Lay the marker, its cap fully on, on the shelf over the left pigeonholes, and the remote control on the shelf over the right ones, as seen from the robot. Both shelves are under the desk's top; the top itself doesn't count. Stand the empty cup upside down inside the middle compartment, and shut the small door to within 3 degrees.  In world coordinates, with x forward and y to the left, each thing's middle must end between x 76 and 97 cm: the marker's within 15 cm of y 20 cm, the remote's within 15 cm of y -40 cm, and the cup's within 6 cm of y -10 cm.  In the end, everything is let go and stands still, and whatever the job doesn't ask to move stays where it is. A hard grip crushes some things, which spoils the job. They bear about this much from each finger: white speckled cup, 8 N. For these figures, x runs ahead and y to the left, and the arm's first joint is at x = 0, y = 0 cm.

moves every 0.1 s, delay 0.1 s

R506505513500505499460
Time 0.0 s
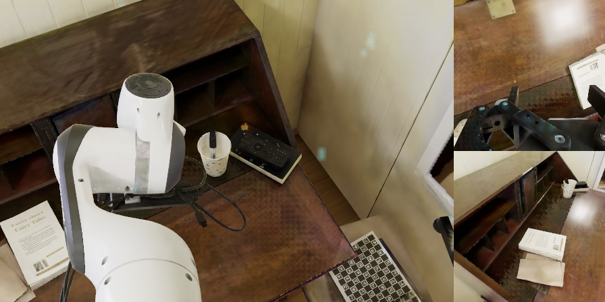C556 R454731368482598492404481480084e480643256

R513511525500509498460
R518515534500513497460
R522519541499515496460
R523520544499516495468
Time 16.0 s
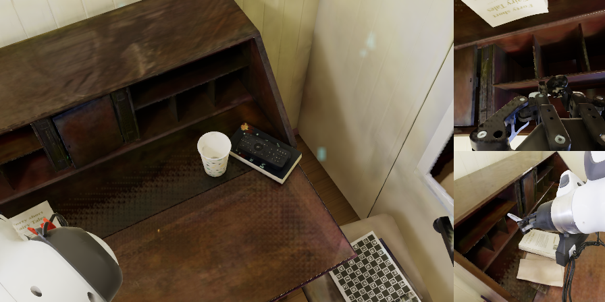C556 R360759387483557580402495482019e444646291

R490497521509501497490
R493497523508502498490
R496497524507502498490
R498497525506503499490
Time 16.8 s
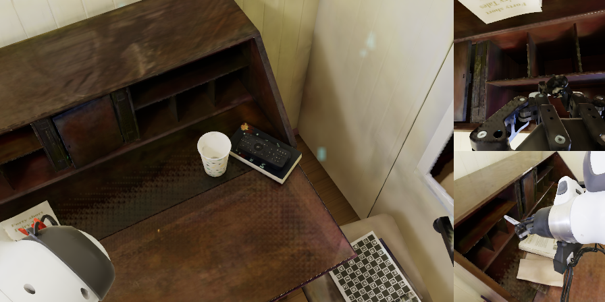C556 R356759387483554582402499480019e442647292

R499498521504502500490
R499500514
R499500507
hold
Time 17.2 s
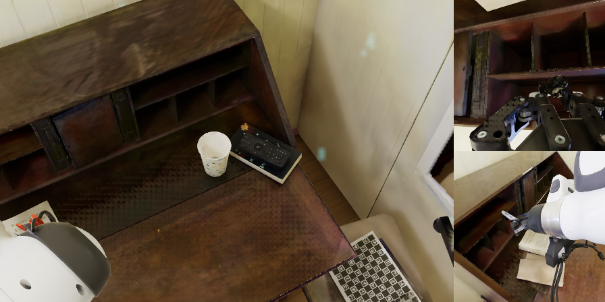C556 R357759393485551585402501482019e440648293

R499499498
R500499497
R501499498
R502499498
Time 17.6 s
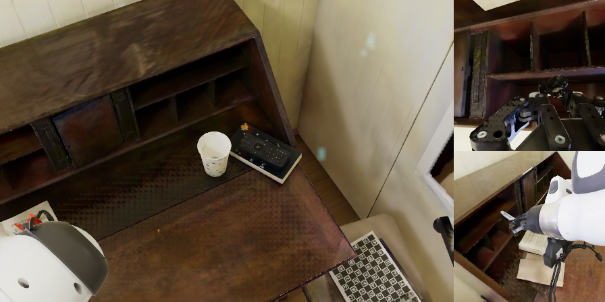C556 R356759393485551585402500482019e439649294

R502499498
R502499498
R502499498
R502499498
R502499498
R500501513
R497502528
R494503539
R489507549
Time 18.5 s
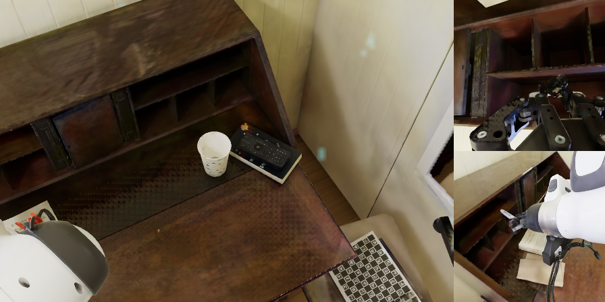C556 R357758396485550586401500483019e439649295

R485512552
R483514552498498499490
R481515553498497498490
R480515553498497498490
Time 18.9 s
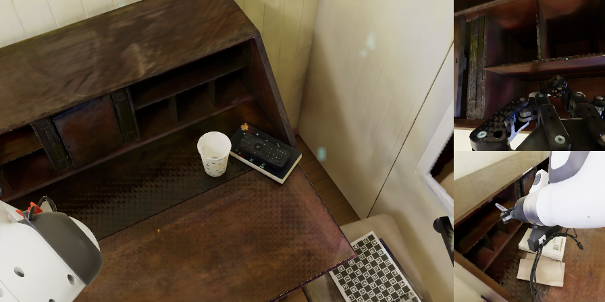C556 R356758409486549586401499485019e435653300

R480515551498496498490
R483513537497497498490
R484514533497497498490
R485514528497497498490
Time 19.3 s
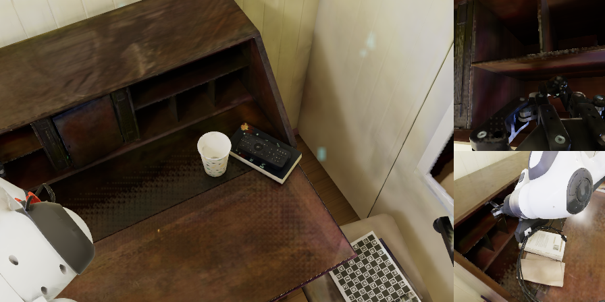C556 R353759421486548586401499485019e430659307

R486515527497497498490
R488515525497498498490
R489514519497498499490
R490515515496498499490
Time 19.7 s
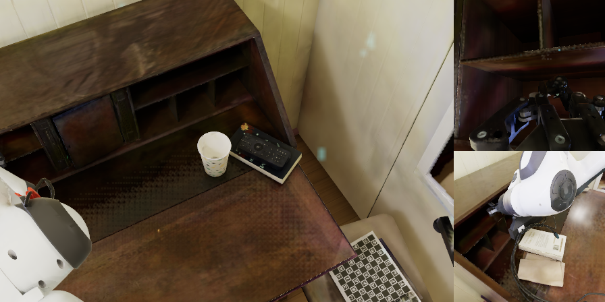C556 R352761428486548587401499484019e428663310

R490515513496498499490
R491515512496498499490
R492515512497498498490
R492515511497498498490
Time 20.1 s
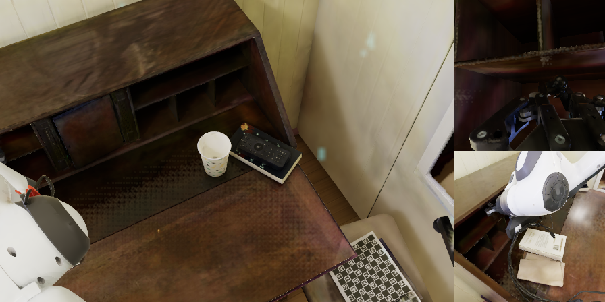C556 R351762431486548586401499484019e427665313

R492515511497498498490
R493514508497498498490
R494512506496498499490
R494511504496498499490
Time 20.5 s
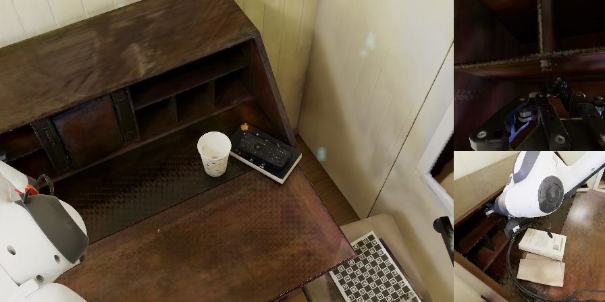C556 R350764433486548587401499485019e425667314

R494509503496498499490
R495509503497498499490
R495509502497498498490
R496508502497498498490
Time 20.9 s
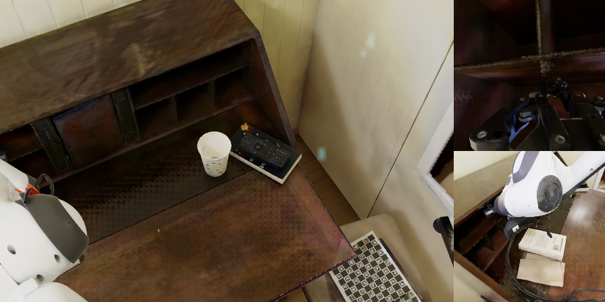C556 R350764434486549586401499484019e425668315

R497506502
R498503502
hold
hold
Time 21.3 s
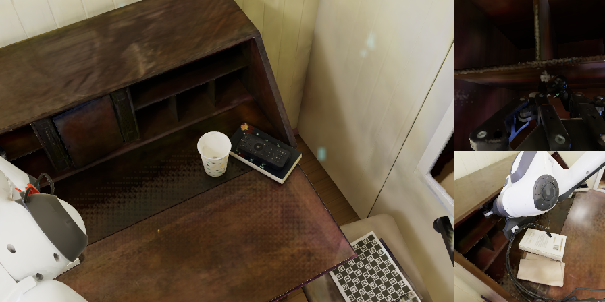C556 R349766434485551585402500482019e424669316

hold
hold
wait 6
R501499498500500500515
R501499498500500500515
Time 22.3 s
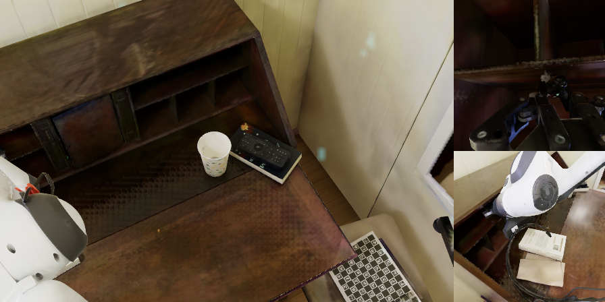C556 R349766435485551585402500482019e424669316

R501499498500500500515
R501499498500500500508
hold
hold
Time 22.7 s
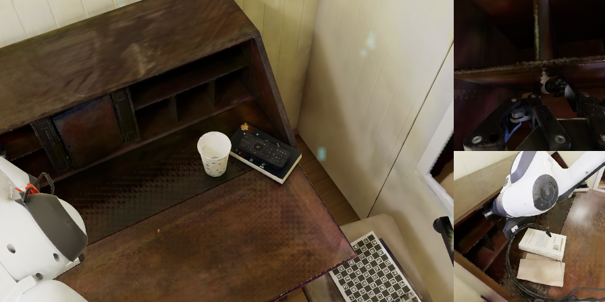C556 R349766435485551585402500482034e424669316

hold
hold
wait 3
R503490483
R506480466
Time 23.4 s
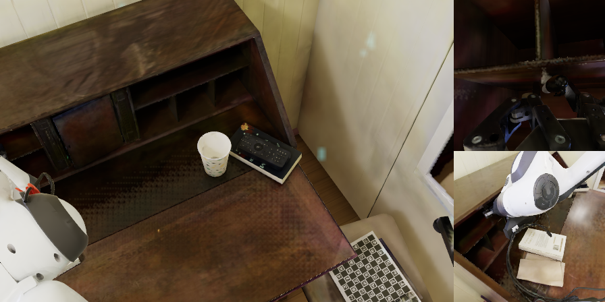C556 R349766434485551585402500482034e425668315

R508478454
R512478448
R515482451
R529487464502504500500
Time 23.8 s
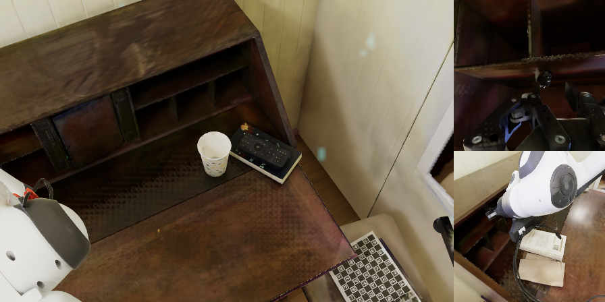C556 R349762422483553583402500480034e428662309

R540490476502506500500
R544492487501506501500
R543492496501506501500
R537491503502506501500
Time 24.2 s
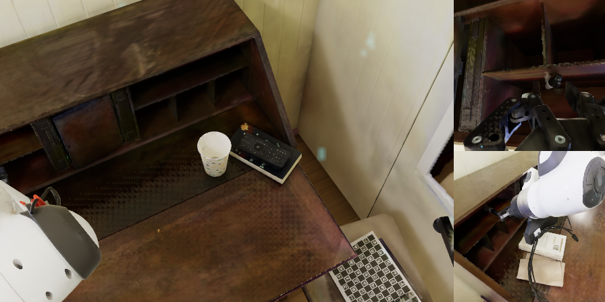C556 R358761413486555582401500483034e434655303

R531492506502505501500
R525492508502504501500
R520493508503504501500
R516493508503503501500
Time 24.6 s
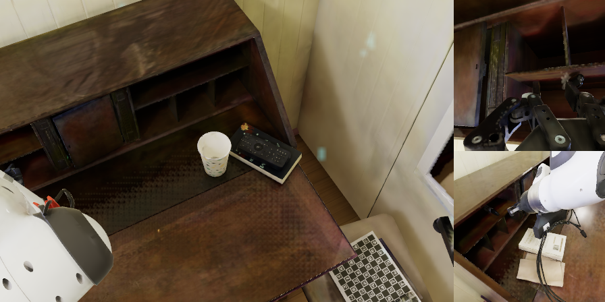C556 R367760413490556582401501487034e438652301

R513493508503503501500
R512493509503503501500
R512492510503503501500
R513492510503503501500
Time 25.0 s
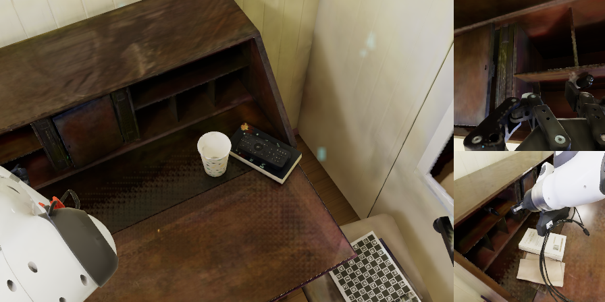C556 R371760413491557582401501489034e440651301

R510492510503502501500
R507493509503502501500
R504493508503501501500
R502493508503501501500
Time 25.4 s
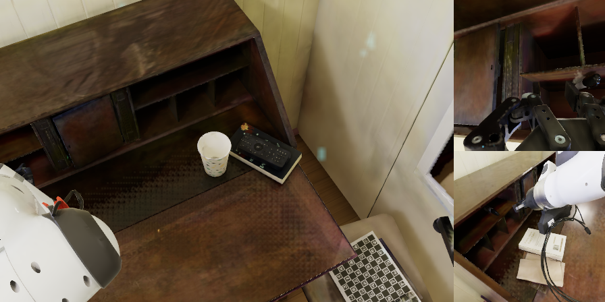C556 R373760413492557582400501490034e441651301

R502493508503501501500
R502493509503501501500
R501494508503501501500
R500495507
R499497505
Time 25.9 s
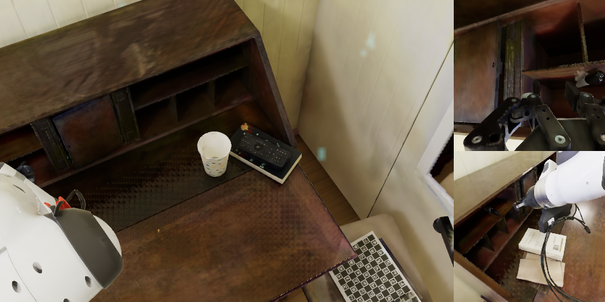C556 R374759414492556583400500491034e441651301

R497498503
R497500502
R497501501
R498502501
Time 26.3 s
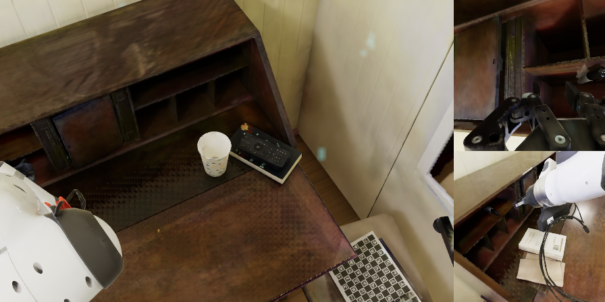C556 R374758415493555584400500491034e441651300

R498502500
R498502500
R499502500
R499502501
R500502501
R500502501
hold
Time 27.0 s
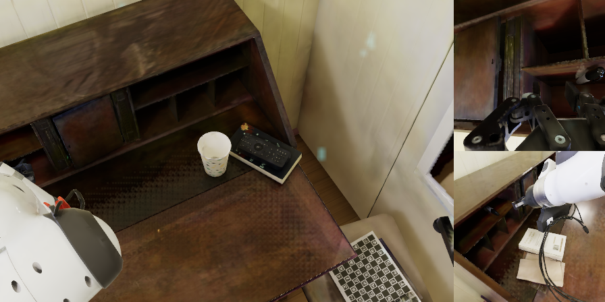C556 R374758415492554584400500491034e441651301

hold
hold
hold
hold
R512504508499499500540
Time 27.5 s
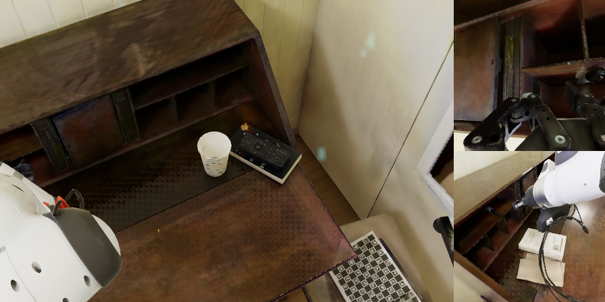C556 R374759415493554584400500491034e441651301

R524507516499498500540
R526509517499498500540
R531512519497497501538
R531513519496497501530
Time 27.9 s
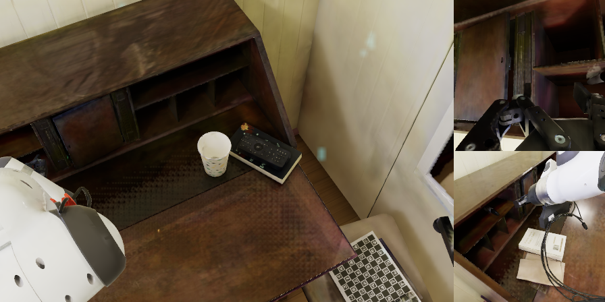C556 R380760420493553584400501491058e442651303

R525512515496497501521
R527513517496497501512
R528513518496496501500
R524512515496496501500
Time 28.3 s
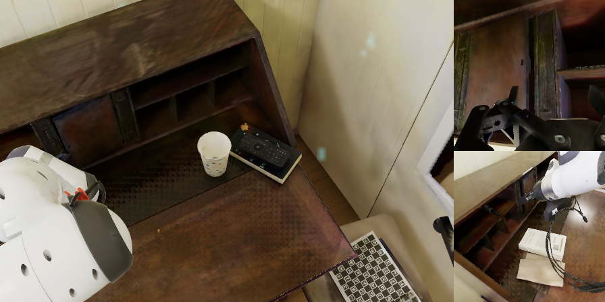C556 R389762425491554584401501489084e443652306

R525512517496496500500
R522511516496497500500
R519511515496497500500
R514510514496497501500e509507518
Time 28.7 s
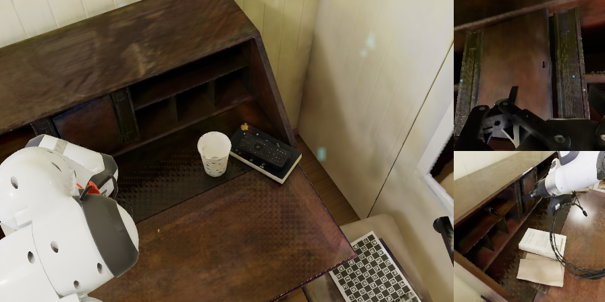C556 R398765431489554583401501487084e445654310

R508508513496498501500e510507517
R505507511496498501500
R502506508496498500500
R499505506497497499500
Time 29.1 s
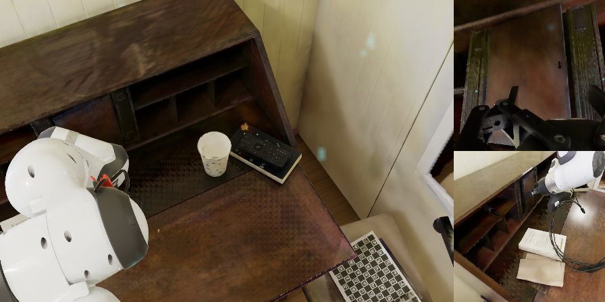C556 R402766436489555583401500487084e447656314

R497504505497497499500
R496504505497497499500e506505510
R497504505496497499500e508505511
R499504505496498499500
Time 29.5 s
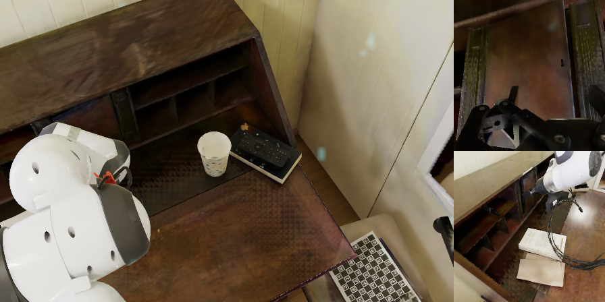C556 R402767439488555583401499486084e447657316

R501504503497498499500
R499504499497498499500
R498504496497498498500
R498503496497498498500
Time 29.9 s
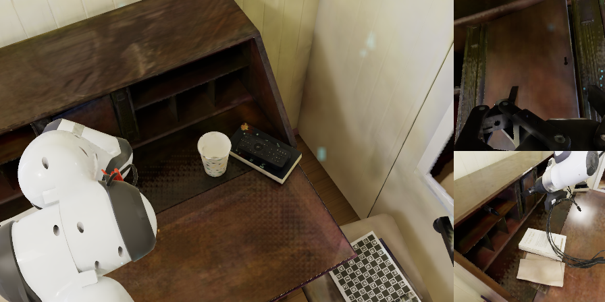C556 R402767441488555583401499486084e449658318

R499503496497498498500
R499503496497498498500
R499503496497499499500
R500502498
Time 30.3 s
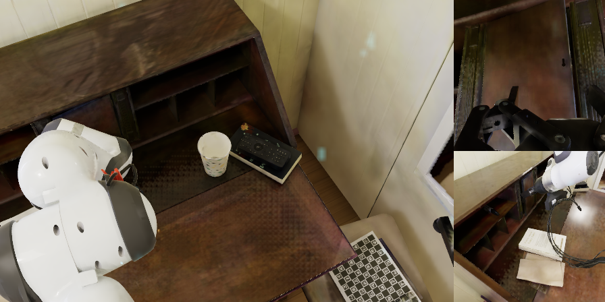C556 R401767440487556582401500484084e449658318

R501502499
hold
hold
hold
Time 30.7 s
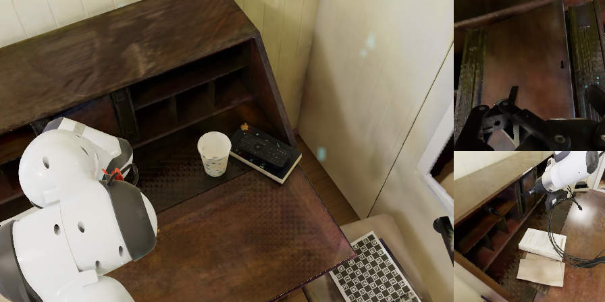C556 R401768440487557581401500484084e449658318

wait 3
R502500505
R504501509
R506501512
R508501513
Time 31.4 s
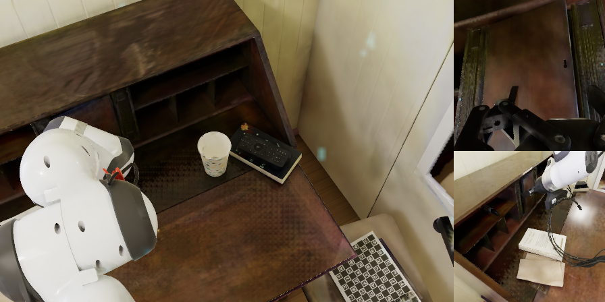C556 R402768441487557581401500485084e449659319

R509501512
R510501510e511503508
R506500508e510502507
R505500506
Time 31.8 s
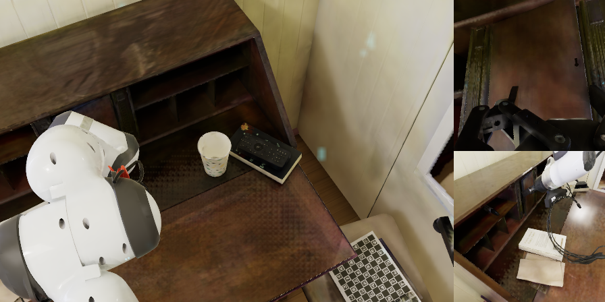C556 R404768444487558580401499485084e450660321

R508500499
R512499492502501499500
R518499483502504499500
R524499475502507499500
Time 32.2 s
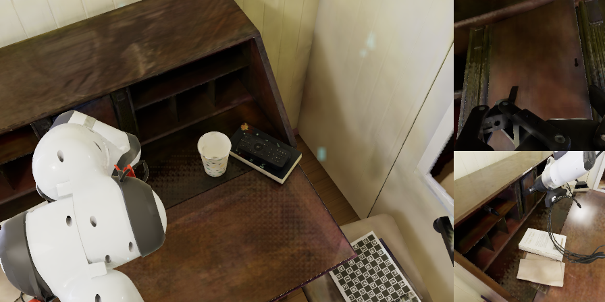C556 R405768443487559580401499485084e452659321

R533498467502512499500
R540495461503515499500
R548493460503517498500
R553492460504518497500
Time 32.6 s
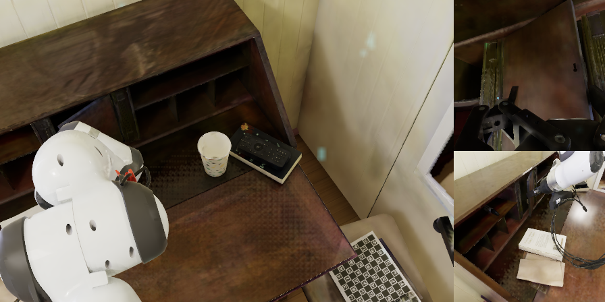C556 R410770436493560580400498493084e453656317

R545491468504515497500
R546490470504514497500
R546489471504515498500
R538490476504512498500
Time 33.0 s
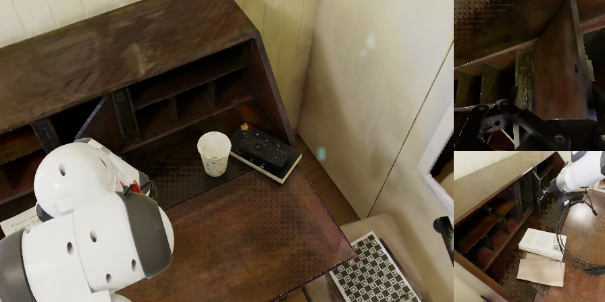C556 R422770429505560580400499507084e455652311

R541489477504513498500
R544489479504515498500
R538490483503513498500
R542490486503513497500
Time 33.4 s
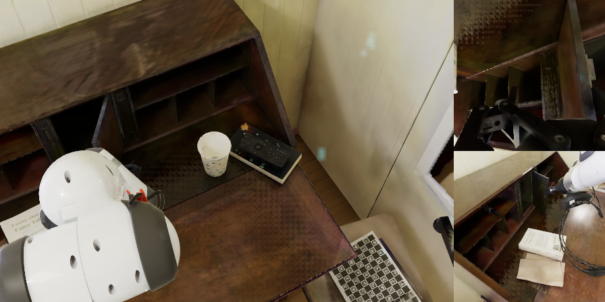C556 R433770425515560579402498520084e457649307

R545490490503514497500
R537490492503511497500
R533490494503508497500
R529491496503504498500
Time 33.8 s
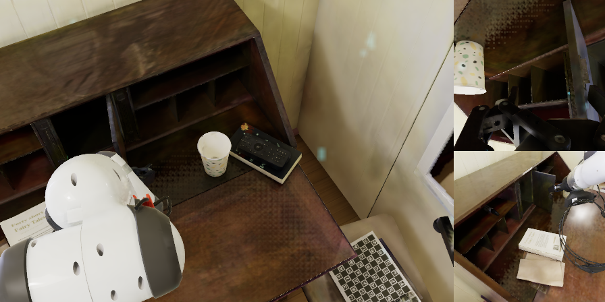C556 R443770424524560576405499531084e459648305

R523491496503503498500
R516491495503502498500
R506491487503500498500
R500491480503500498500
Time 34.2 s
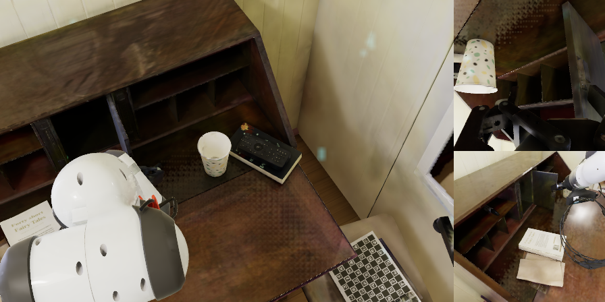C556 R448770424527560575406499534084e460648305

R498491476503500498500
R497489476503500498500
R498488478504500498500
R499488480504501498500
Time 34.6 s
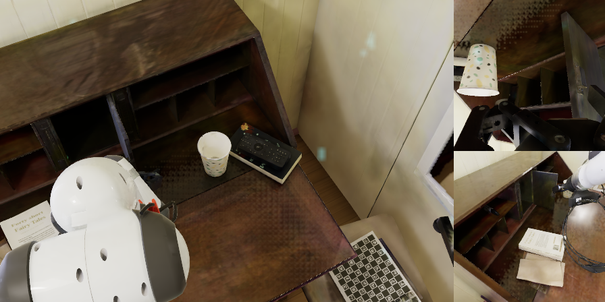C556 R447771420526561575406500533084e460647303

R499489482505501498500
R499489483505501498500
R499490483505502498500
R499489485505502499500
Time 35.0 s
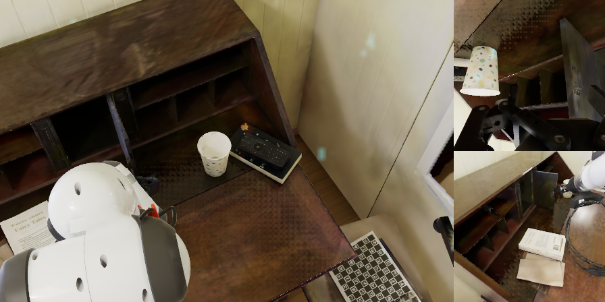C556 R446770417526561575405500532084e461646300

R500489488504502499500
R501489490504502499500
R502490492504502499500
R502490493504502499500
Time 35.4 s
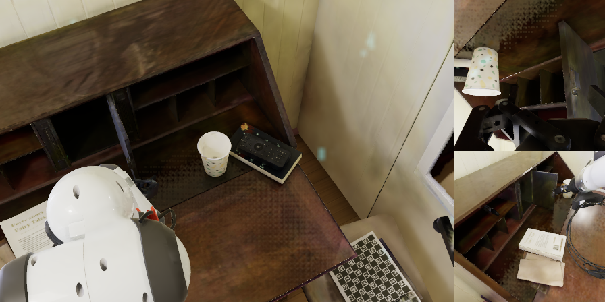C556 R445770415526561575405500533084e461646299

R502491493504502499500
R502490493504502499500
R501491493504501499500
R501493495503501500500
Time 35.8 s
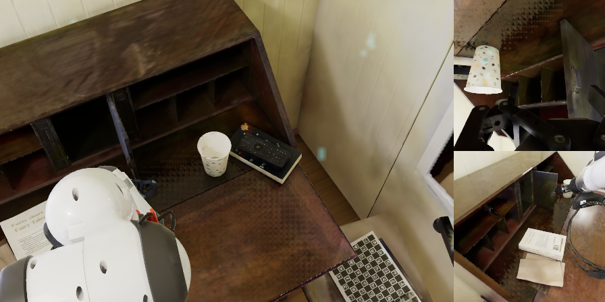C556 R446769414527559576406501533084e461645298

R501496497
hold
hold
R499502502
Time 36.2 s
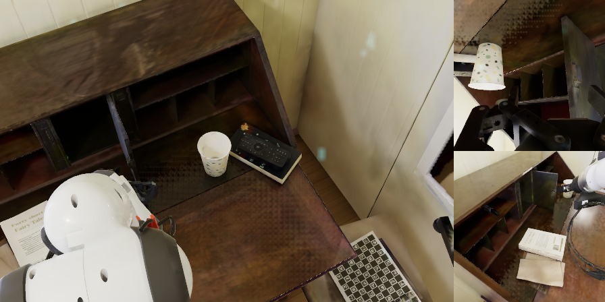C556 R446767413528558577406500534084e462644296

R499502502
R499502502
R499502502
R499502502
R499502502
R499502502
R499502502
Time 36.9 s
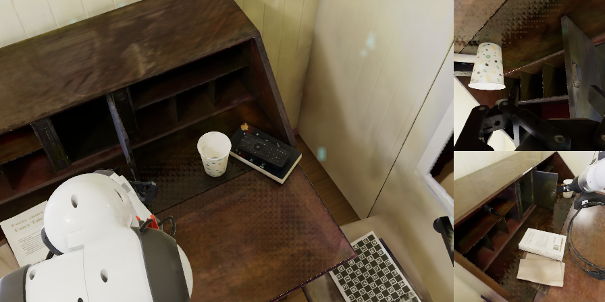C556 R446767413528557577406500534084e462644296

R512506496501503499500
R526510490503506498500
R531512486503507498500
R539515489504509497500
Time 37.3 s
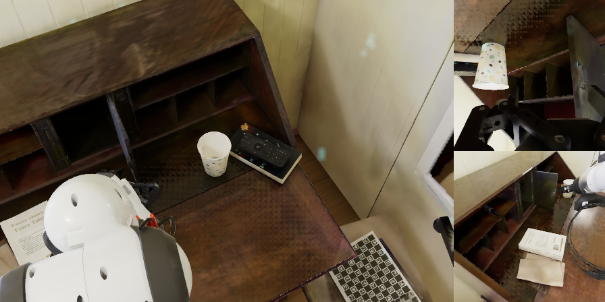C556 R449769412531556577407500537084e461645296

R544517495505511497500
R537514499504509498500
R535517509504510498500
R534518518504512497500
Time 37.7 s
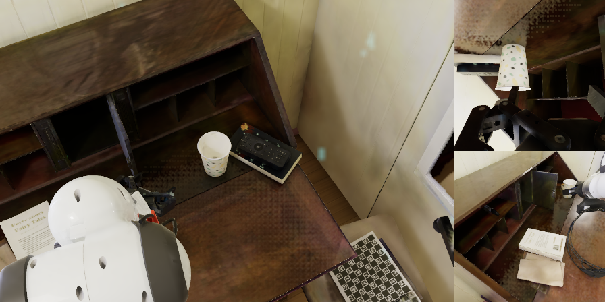C556 R459773410539550577411501545084e461646299

R531518523504512497500
R532521528504513497500
R532523529504513497500
R532524528503514497500
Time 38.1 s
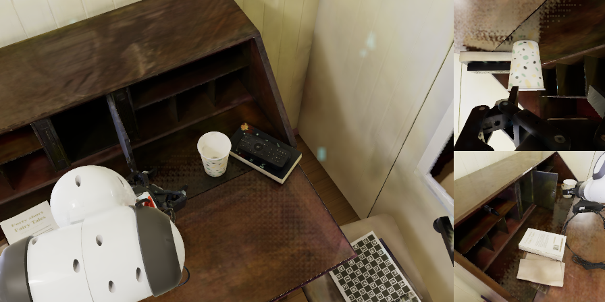C556 R467776416548544576416500554084e458649307

R525520521501511498500
R522518518501510499500
R520515515501509499500
R520512513501509499500e503514521
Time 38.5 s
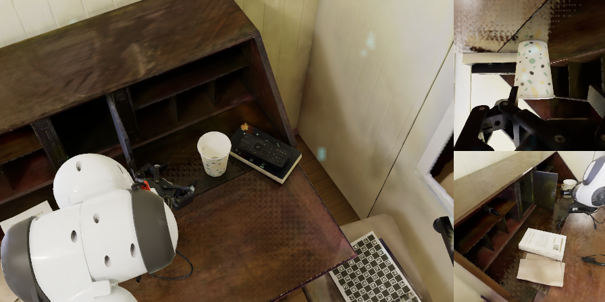C556 R473781422555540573420500560084e456655316

R519511511500508499500e505513519
R517511509500508500500
R515510507499507500500
R513510505499507500500
